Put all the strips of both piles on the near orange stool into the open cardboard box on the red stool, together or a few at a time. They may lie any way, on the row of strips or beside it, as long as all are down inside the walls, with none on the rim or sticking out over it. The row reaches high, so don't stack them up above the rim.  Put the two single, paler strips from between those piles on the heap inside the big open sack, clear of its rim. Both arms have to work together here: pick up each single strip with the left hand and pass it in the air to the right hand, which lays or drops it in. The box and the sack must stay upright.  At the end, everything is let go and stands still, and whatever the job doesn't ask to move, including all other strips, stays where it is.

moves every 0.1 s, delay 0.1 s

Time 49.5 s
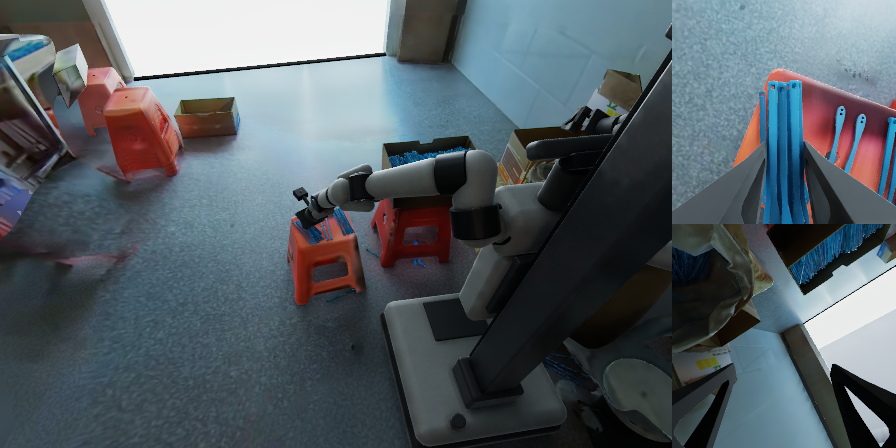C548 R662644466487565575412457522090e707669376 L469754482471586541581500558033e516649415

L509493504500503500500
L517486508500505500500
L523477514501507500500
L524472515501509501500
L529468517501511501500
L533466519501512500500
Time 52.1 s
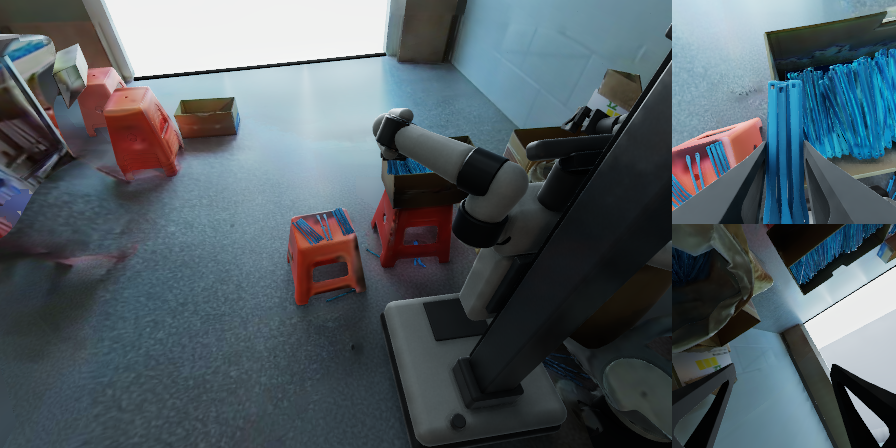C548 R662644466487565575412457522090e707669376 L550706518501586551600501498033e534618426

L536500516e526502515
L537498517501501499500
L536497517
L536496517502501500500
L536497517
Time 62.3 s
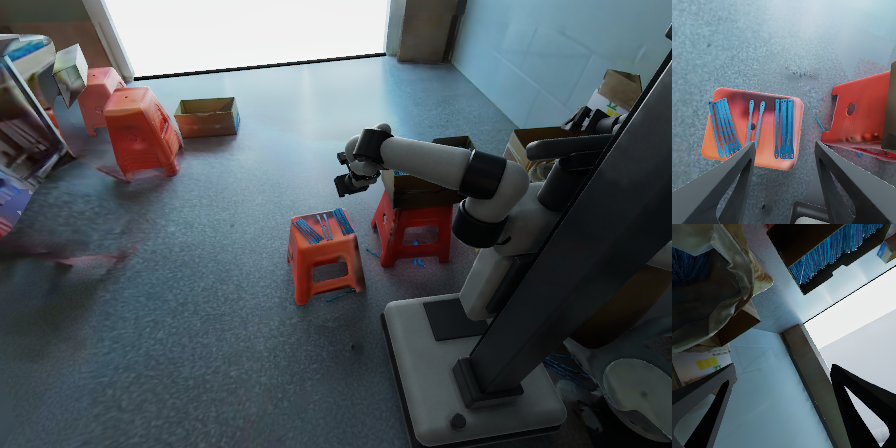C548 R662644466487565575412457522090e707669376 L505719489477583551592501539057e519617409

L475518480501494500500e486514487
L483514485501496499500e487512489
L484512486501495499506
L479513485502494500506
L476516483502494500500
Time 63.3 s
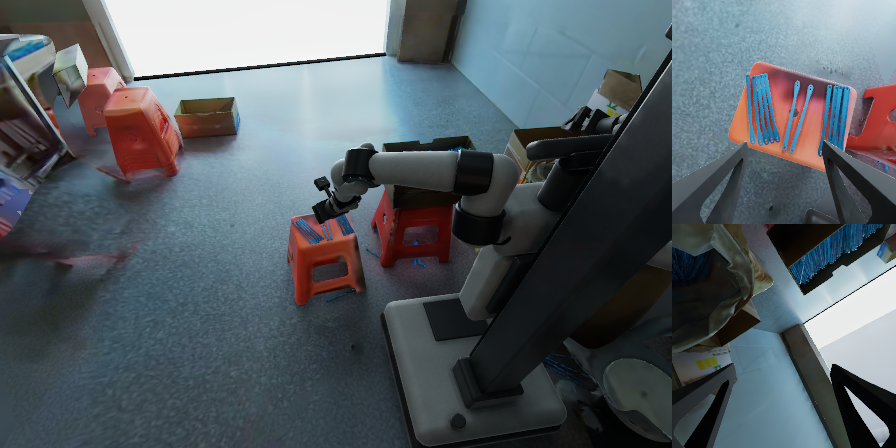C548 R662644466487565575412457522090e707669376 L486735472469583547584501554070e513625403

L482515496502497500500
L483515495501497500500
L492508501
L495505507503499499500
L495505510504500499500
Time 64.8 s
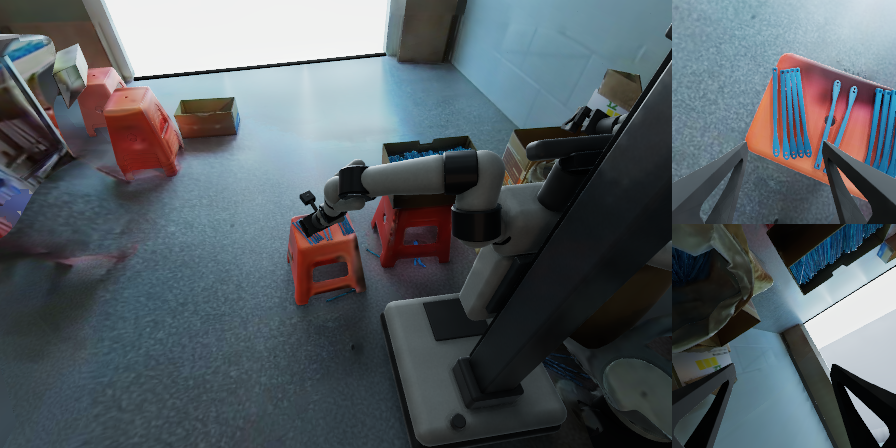C548 R662644466487565575412457522090e707669376 L474746470465582545580501560070e510636404

L503500506
L502500505
L502500505
L502500505
L501499504
L500499503
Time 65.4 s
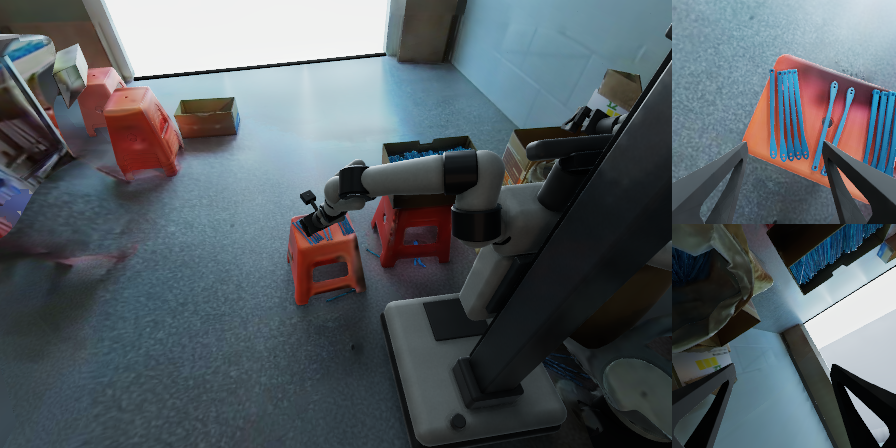C548 R662644466487565575412457522090e707669376 L475746471466582546581501559070e510637404

hold
hold
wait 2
L498508504500499500500
L495515508500498500500
L495524510500497500500
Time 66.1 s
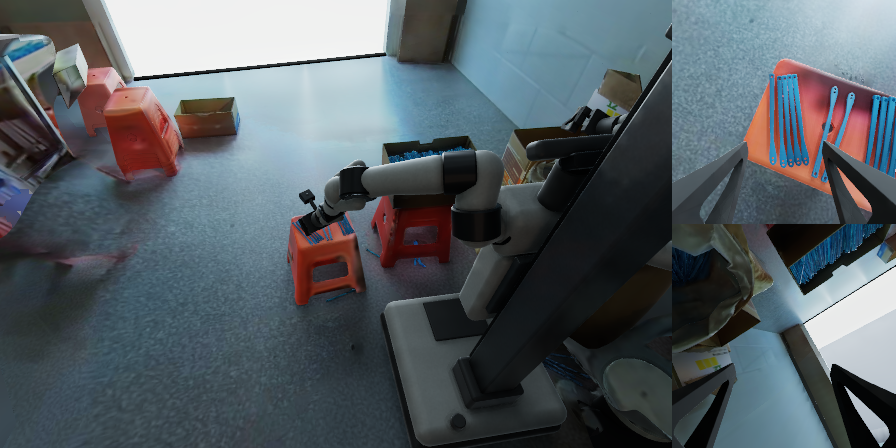C548 R662644466487565575412457522090e707669376 L473747473465581546580500560070e511639406

L496530510499497499500
L497528508499497499500
L498524507
L498517506
L499512504
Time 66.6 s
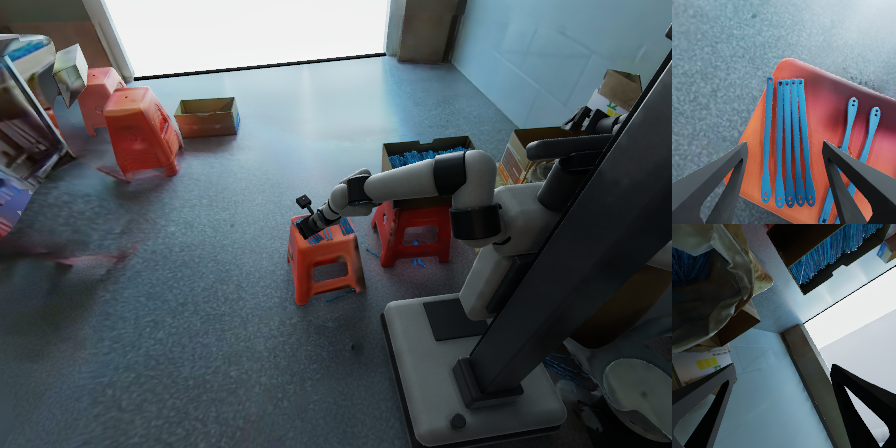C548 R662644466487565575412457522090e707669376 L470758478463581545577501563070e516651413

L499509503e503512502
L498509503
L497508500
L498507498
L501503501500499499495
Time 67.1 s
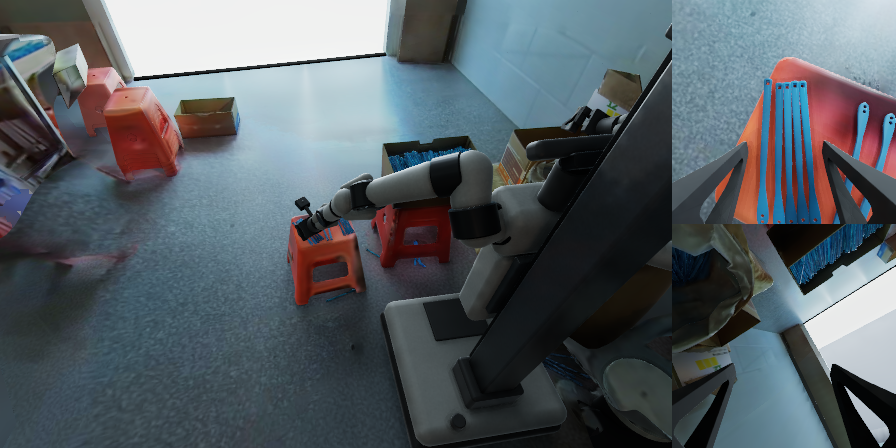C548 R662644466487565575412457522090e707669376 L468762480463581545578501563070e518656415

L501501501500499499495
L500501500500500500495
L500501499500500500495
L500500499500500500495
L500500500500500500495
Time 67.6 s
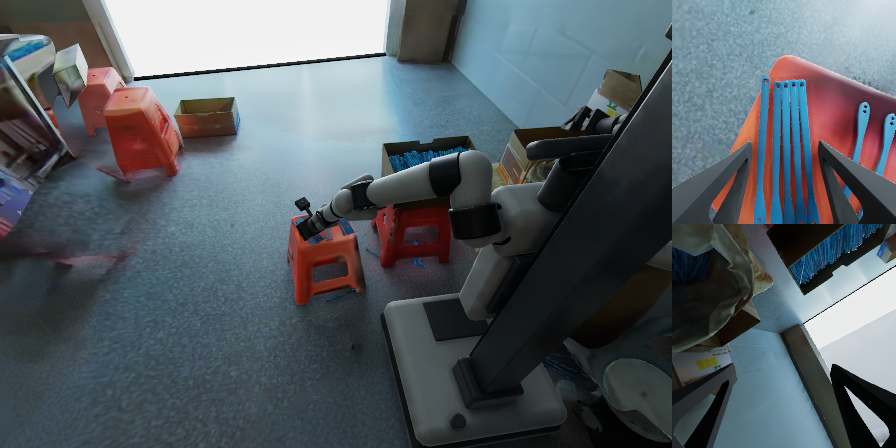C548 R662644466487565575412457522090e707669376 L468763480463582545577500563061e518657416

L500500500500500500495
L500500500500500500495
L500500500500500500495
L500500500500500500495
L500500500500500500495
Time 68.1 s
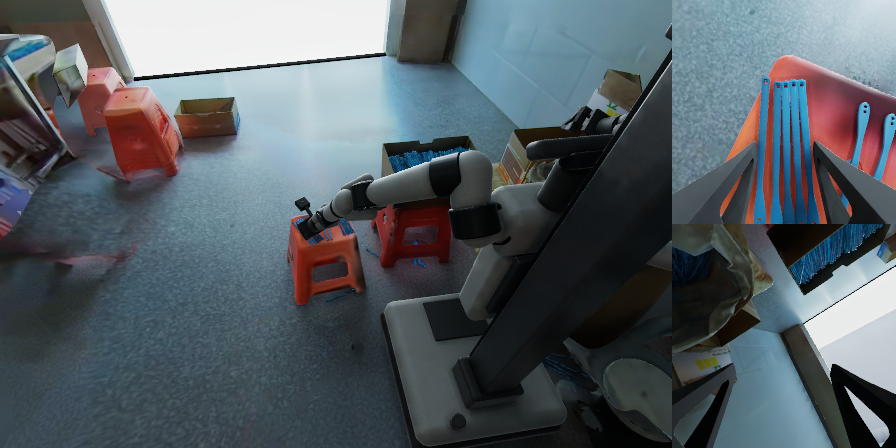C548 R662644466487565575412457522090e707669376 L468763480463582545577500563051e518657416

L500500500500500500495
L500500500500500500495
L500500500500500500495
L500500500500500500495
L500500500500500500495
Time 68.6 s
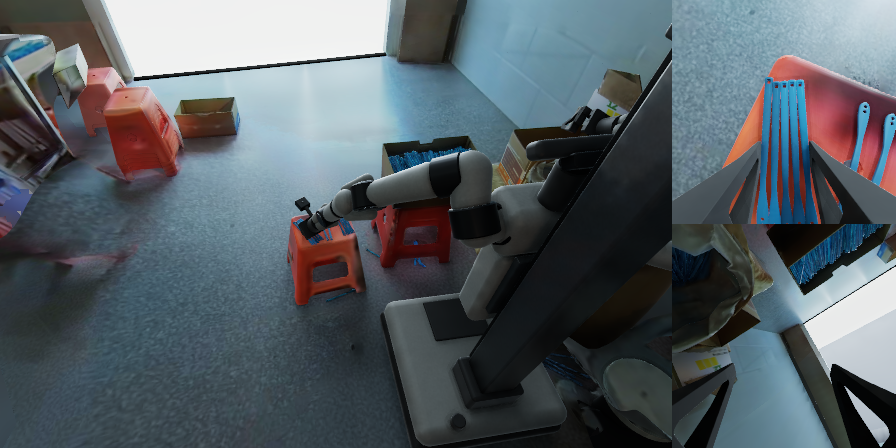C548 R662644466487565575412457522090e707669376 L468763480463582545577500563044e518657416

L500500500500500500495
L500500500500500500508
hold
hold
L500495500
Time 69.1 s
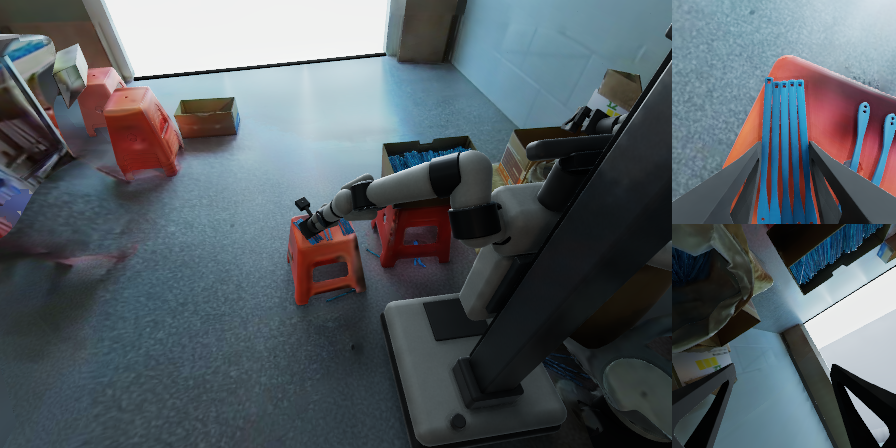C548 R662644466487565575412457522090e707669376 L468763480463582545577500563043e518657415

L500490500
L501484501
L495479499
L493479497499498502500
L494483496499498502500
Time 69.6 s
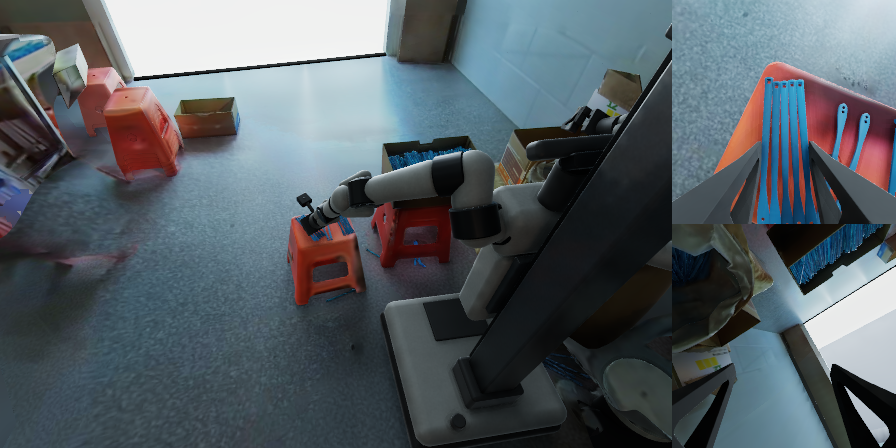C548 R662644466487565575412457522090e707669376 L471758481466582546578497562043e516653414

L496491496
L495496495498498502500
L496499495498498502500
L497499496
L497499496
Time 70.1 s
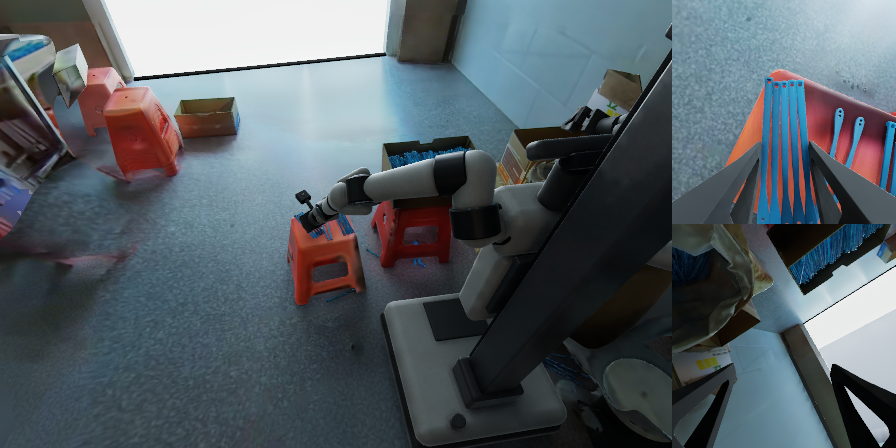C548 R662644466487565575412457522090e707669376 L470755481465582546578498562043e515650413

L497499496
L498499498
L498499499
L498499499
hold
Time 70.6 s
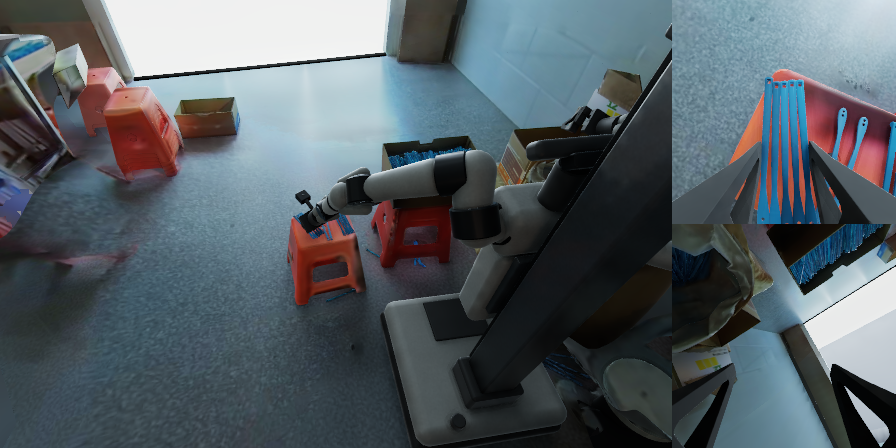C548 R662644466487565575412457522090e707669376 L470755481464582545577499563043e515649413

hold
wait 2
L508493503500504500500
L516486507500507500500
L523478513501509500500
L525474515501511501500
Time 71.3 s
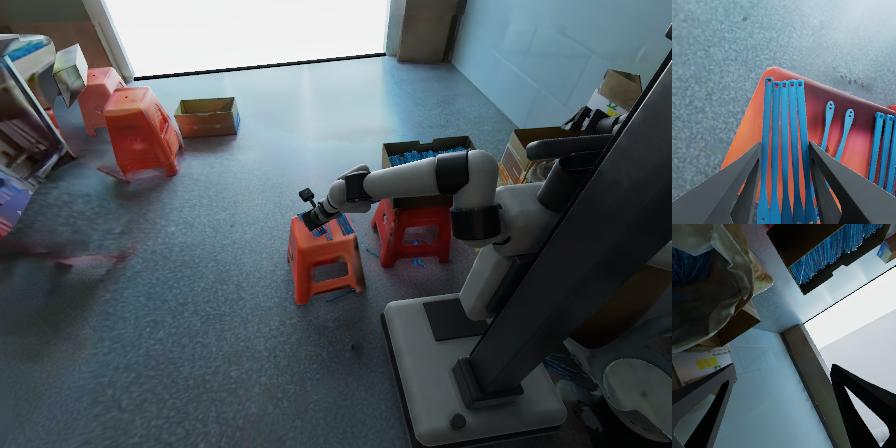C548 R662644466487565575412457522090e707669376 L474752482467582546581499559043e514646412

L529470516501513501500
L533467517500514500500
L535464519501515500500
L535464520501515501500
L536465519501516501500
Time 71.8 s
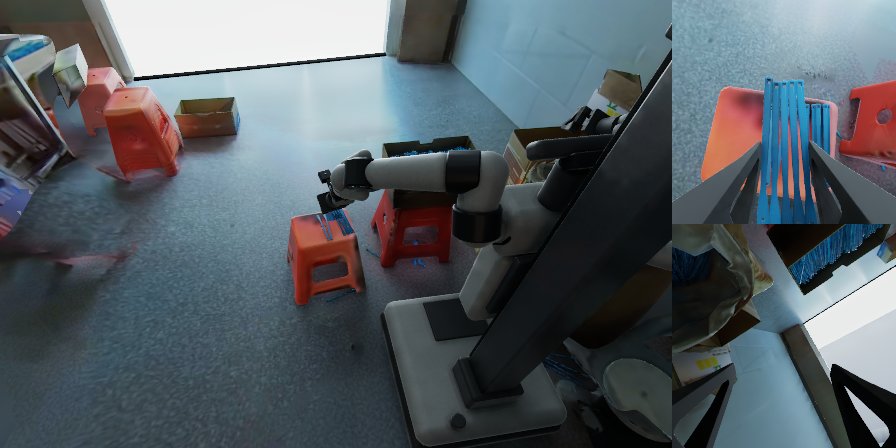C548 R662644466487565575412457522090e707669376 L491737490479582553593499538043e514633410

L537465519501516500500
L538465519501516499500
L539466519501516499500
L543468520501517498500e512477505
L544469520501517498500e513478506
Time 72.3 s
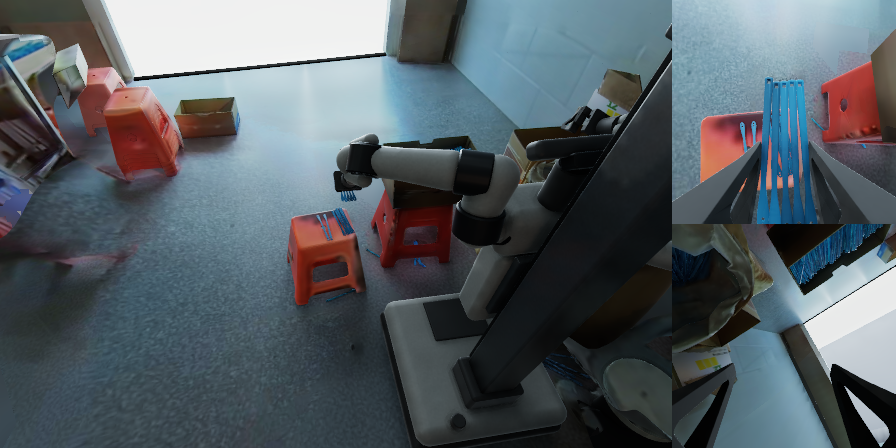C548 R662644466487565575412457522090e707669376 L507720497491582556599502514043e516622409

L544473521501514498500
L542478519501511498500
L538485514501510498500
L539489514501508498500
L540490516501507497500
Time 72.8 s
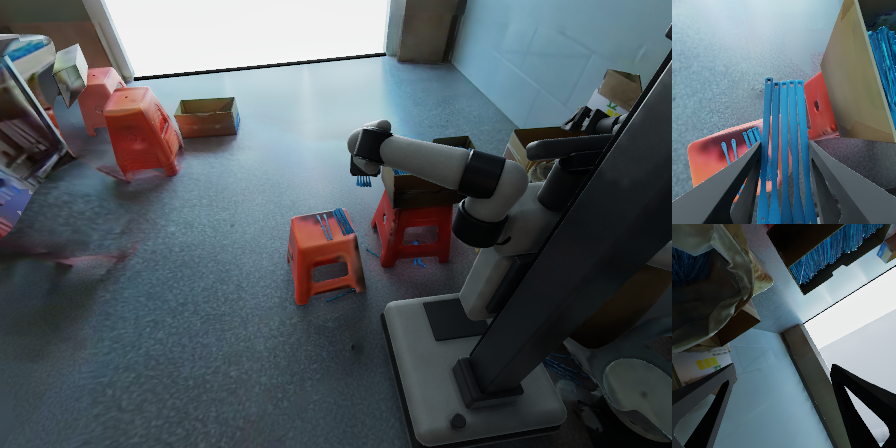C548 R662644466487565575412457522090e707669376 L523710504500582557600502497043e521616412

L540491515501506498500
L539494514500504499500
L538497514
L538497515501502499500
L536498515e520499517
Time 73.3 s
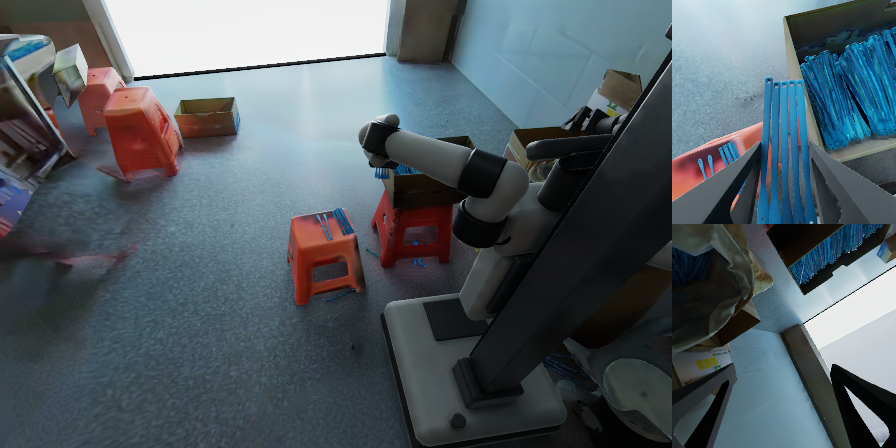C548 R662644466487565575412457522090e707669376 L541706511505582557599501490043e526616418

L535501514e522499518
L536497516
L537494518503502499500
L536495518503501499500
L534498516
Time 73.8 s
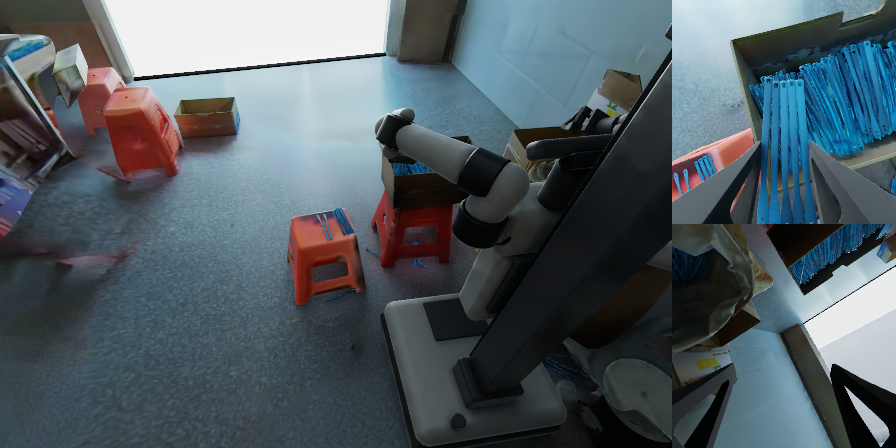C548 R662644466487565575412457522090e707669376 L557706517506582557599501489043e534617425

L537500515
L538500515e526504516
L537499515e529502515
L537499514
L536496516503501500500
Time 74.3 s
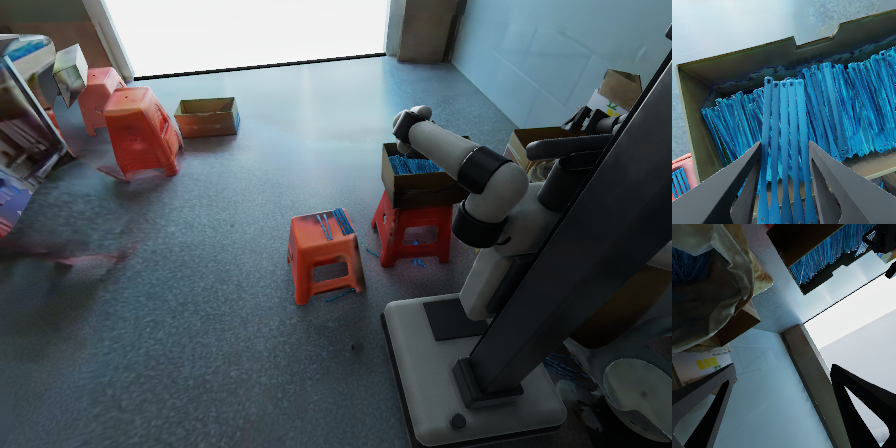C548 R662644466487565575412457522090e707669376 L574707524507582557599499489043e545619433

L536496516503502500500
L536497515
L536499514
L535501511
L533501509
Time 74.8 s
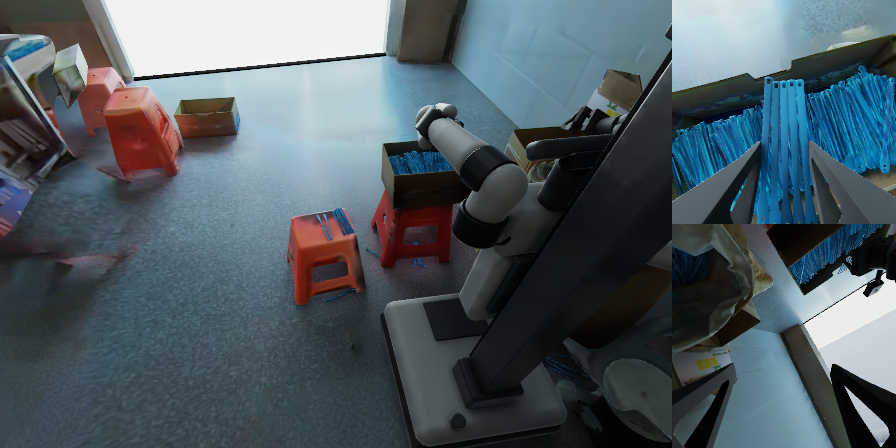C548 R662644466487565575412457522090e707669376 L590704532508580560599500488043e560621438

L527502507
L522502506
L518503505
L515503504
L512502503
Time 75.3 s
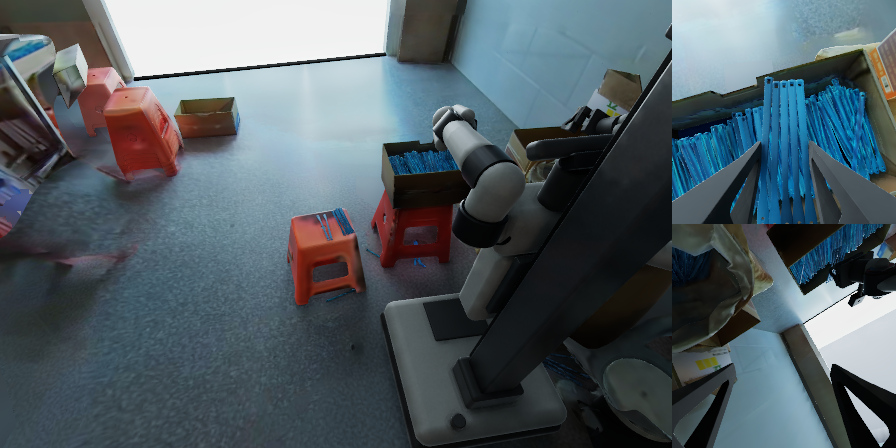C548 R662644466487565575412457522090e707669376 L601705535508580560599500487043e570624440

L511501502
L509500503
L509500502501501500500
L508501502
L509500503
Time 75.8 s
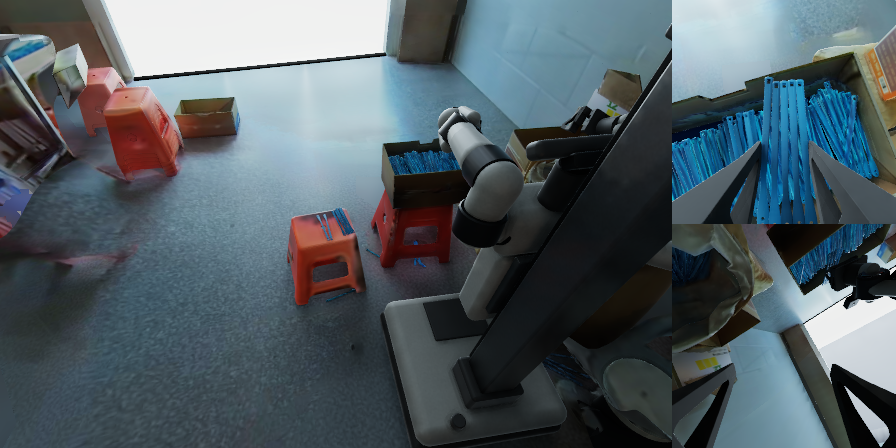C548 R662644466487565575412457522090e707669376 L604705536507580560599501487043e574626440

L509500503
L507500501
L505501500
L503501501
L503501501
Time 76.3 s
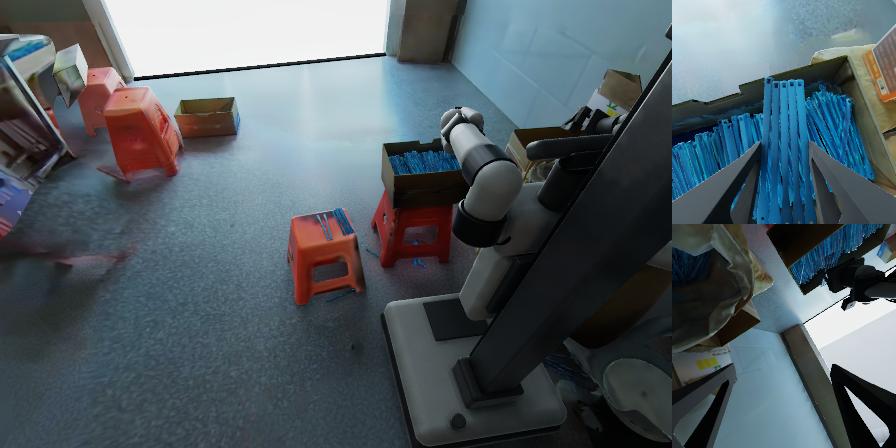C548 R662644466487565575412457522090e707669376 L606705537507580560599501487043e576627440

L503500501
L504500500
L503500500
hold
hold
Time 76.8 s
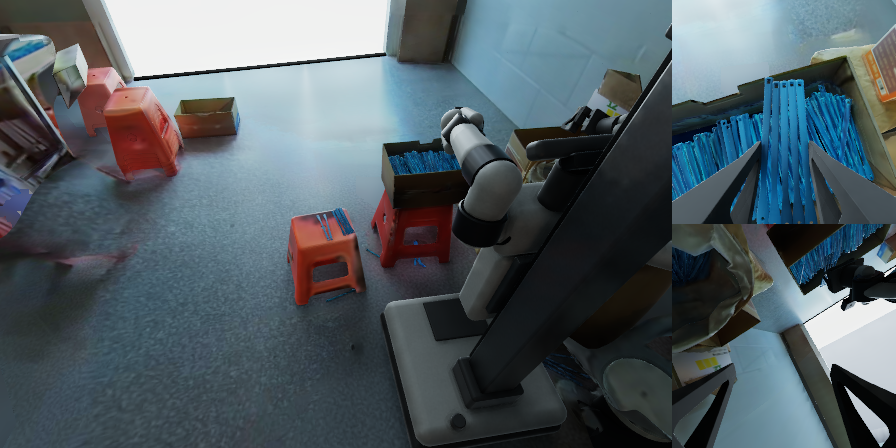C548 R662644466487565575412457522090e707669376 L606705537508580560599501487043e576627440

hold
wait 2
L500505500500498498500
L499509499500496497500
L498514499500495497500
L497515500500495498500
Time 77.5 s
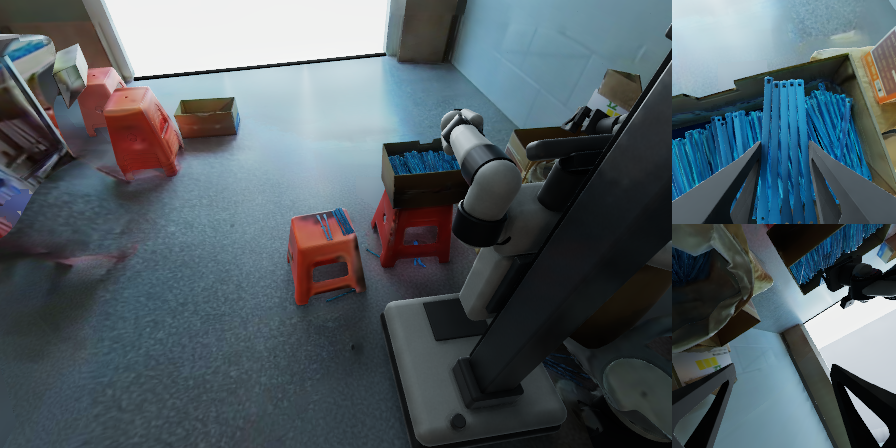C548 R662644466487565575412457522090e707669376 L606707537508580560599497490043e576628440

L498516500500496499500
L499516500
L500515499
L500514500
L499511501
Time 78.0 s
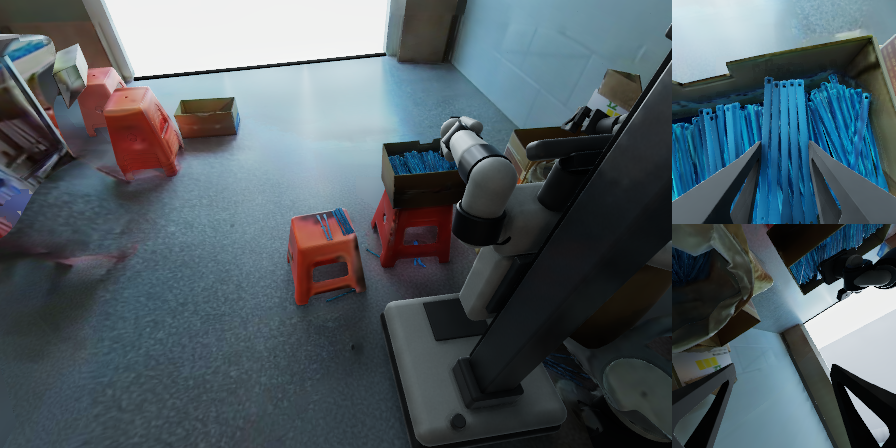C548 R662644466487565575412457522090e707669376 L606715537507580559600496493043e578633441

L499509501
L500505501501500500514
L500502501501500500512
L500500501501500500506
L499499501
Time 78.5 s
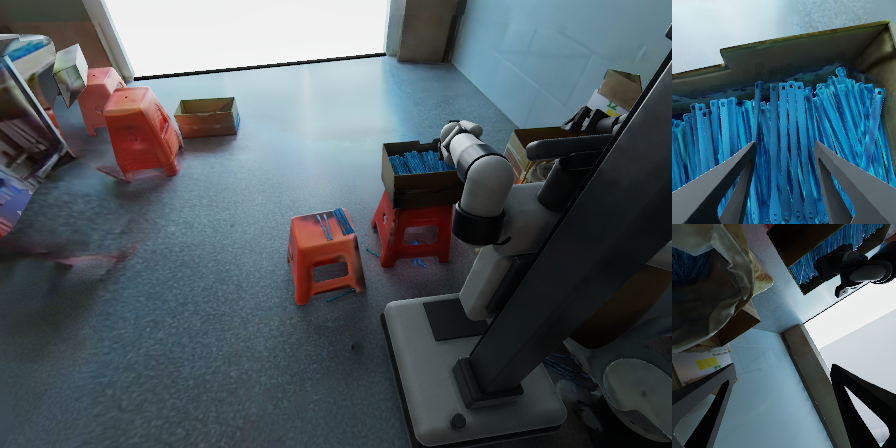C548 R662644466487565575412457522090e707669376 L606718536507580559600496494055e579636441

hold
hold
L500492500
L501483499501502500500
L500470496501505501500
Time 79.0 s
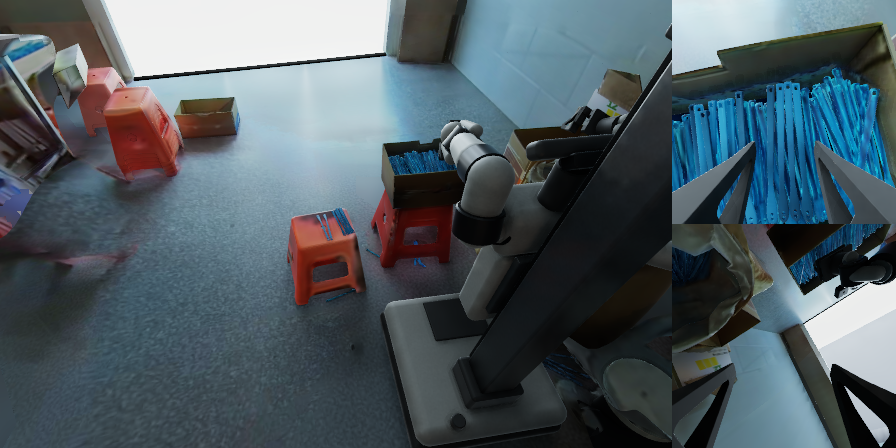C548 R662644466487565575412457522090e707669376 L607717536508580559600496493055e578634441

L494462496501507502500
L494462496501508503500
L497466494500509502500
L501482494499506501500e484488498
L500493498e488499501
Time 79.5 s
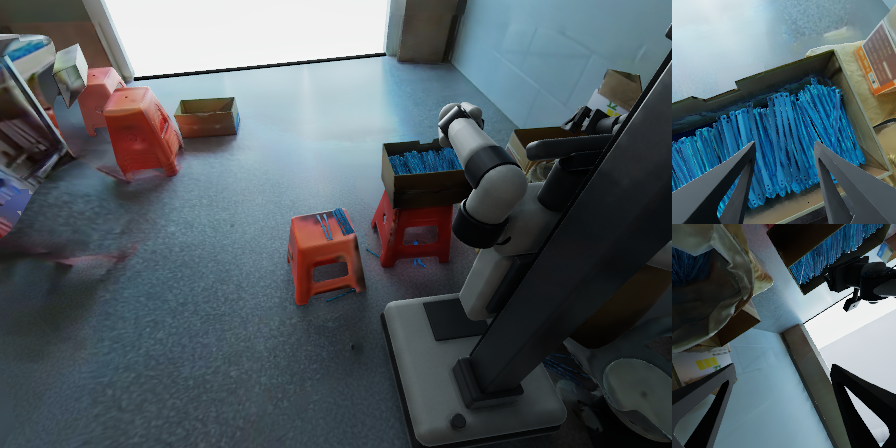C548 R662644466487565575412457522090e707669376 L607701534512579560598500480055e572622439

L495504497
L494507495
L497503497
L497502498
L497501498
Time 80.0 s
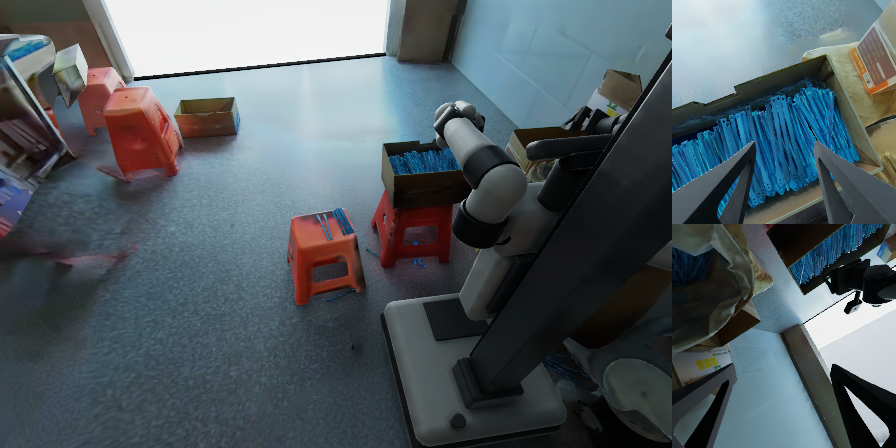C548 R662644466487565575412457522090e707669376 L607700534513579560598499479055e570621439

L498501499
hold
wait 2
L488501496500499500500
L476502492500497500500
L465500492500496500500
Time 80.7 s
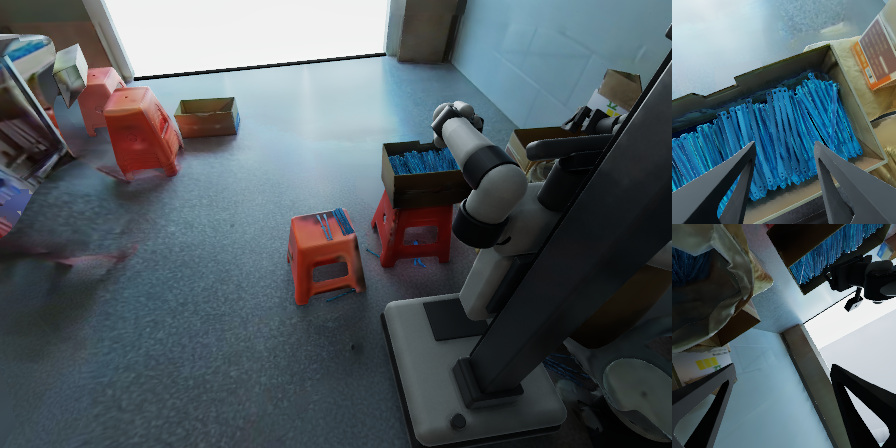C548 R662644466487565575412457522090e707669376 L605702531513581558598499480055e567621439

L462496495501495500500
L472496497502497500500
L473498495501497500500
L471498492501497499500
L465498491501496499500
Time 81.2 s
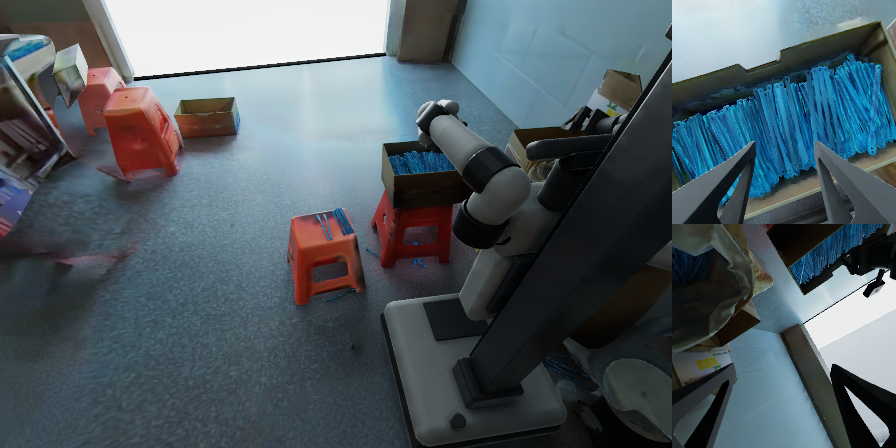C548 R662644466487565575412457522090e707669376 L589703526509581557599500485055e557617436

L475497496501497499500
L479497497501498499500e480499493
L476498494501498498500e476499491
L467500491500497498500
L471500495501496500500
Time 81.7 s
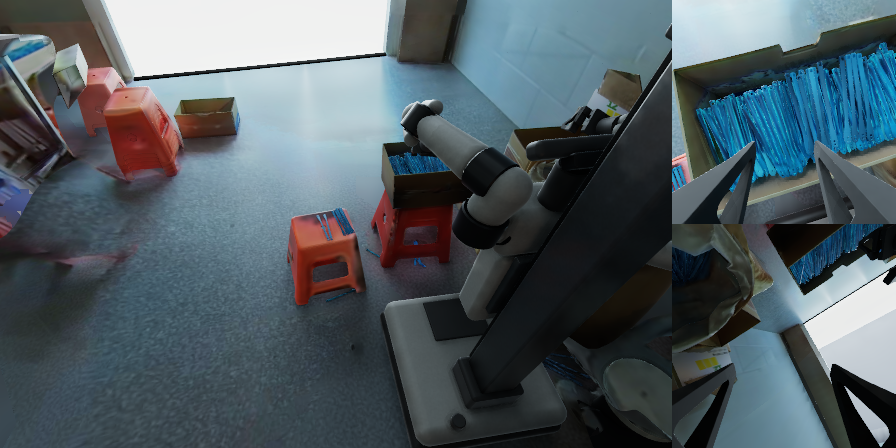C548 R662644466487565575412457522090e707669376 L575703521506582557600499490055e547614431

L476500494501497500500
L476500492501498499500
L469500491501498499500
L474497497e483500490
L480497496501499498500e483500490
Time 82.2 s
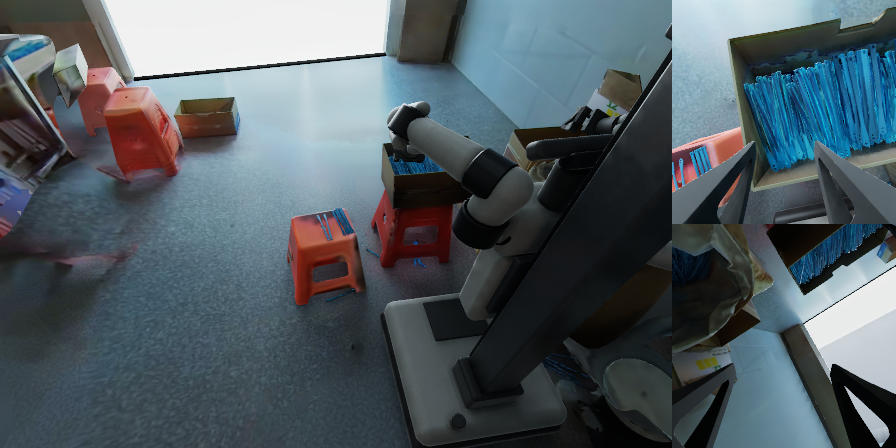C548 R662644466487565575412457522090e707669376 L558705516500582557600501497055e539613426

L477500492500498497500
L471504488499498498500
L478501493
L480501493500499498500
L478502491500499498500
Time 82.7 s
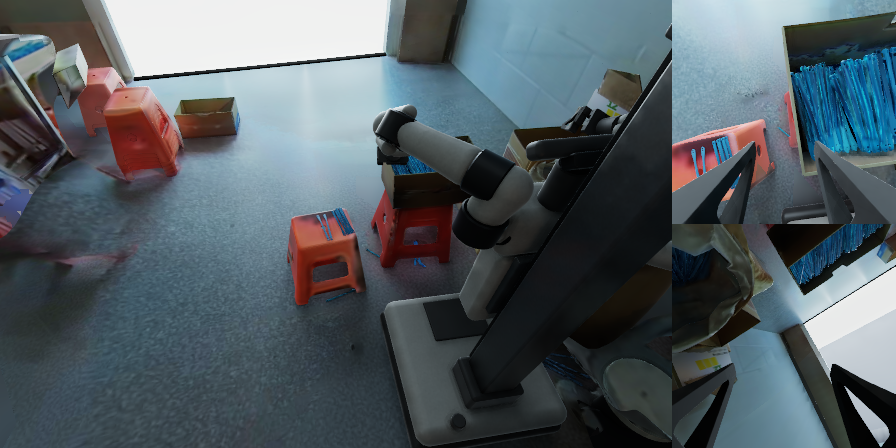C548 R662644466487565575412457522090e707669376 L544705512497583556600501503055e532612421

L472503489500498498500
L479500494
L483502493501498498500
L481507489500498498500
L478509487500497498500
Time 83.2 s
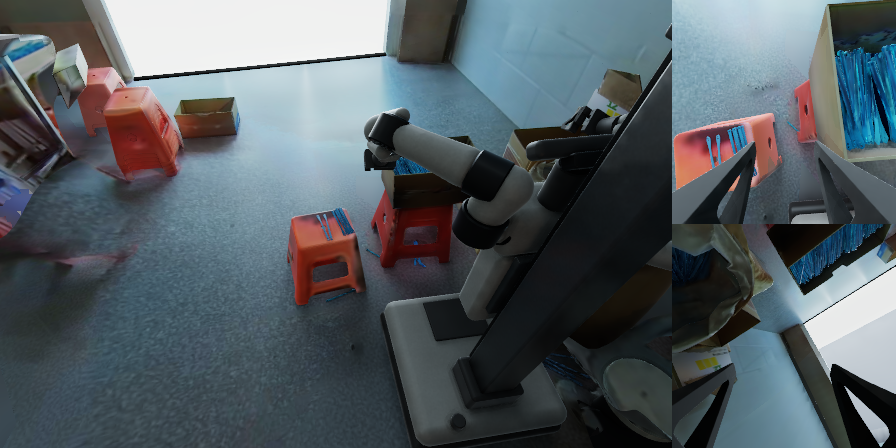C548 R662644466487565575412457522090e707669376 L532708506494584555600501509055e528612417

L475512485500495498500e485507488
L480518483500495497500e485510489
L482520481500495498500
L484519482500494499500
L485522479499493500500
